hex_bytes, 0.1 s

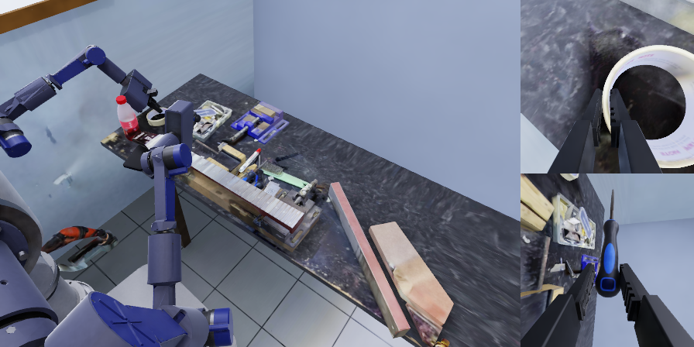R -199 624 790, 15 31 94, 13 -95 29, 23. L -384 784 1051, 59 81 4, 7 0 -100, 6. Camera 806, 0 74 68, 100 0 0

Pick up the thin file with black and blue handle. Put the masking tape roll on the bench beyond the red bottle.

800800800800800800FFF800800800800800800FFF
